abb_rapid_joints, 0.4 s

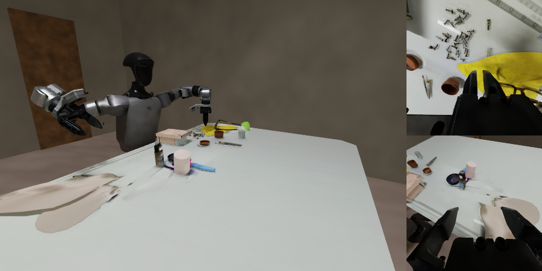R joints 37 -68 -80 -4 37 51 85, 170 -345 152, 71 39 -59, 47 -88 -2, 81. L joints -114 109 -109 7 -10 -67 -79, 193 279 53, 5 -8 -100, -49 86 -9, 10. Camera 817 -668 317, -54 80 -28, 83 56 0
T_ROB_R: MoveAbsJ [36.6,-68.1,-80.2,-4.0,36.8,50.6,84.8], vmax, fine, tool0;
T_ROB_R: g_MoveTo 81.3;
T_ROB_L: MoveAbsJ [-114.0,108.7,-108.9,6.5,-10.0,-67.3,-78.5], vmax, fine, tool0;
T_ROB_L: g_MoveTo 10.3;

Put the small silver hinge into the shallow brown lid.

T_ROB_L: MoveAbsJ [-113.7,112.7,-109.6,0.4,-5.4,-67.3,-79.1], vmax, fine, tool0;
T_ROB_L: g_MoveTo 10.1;
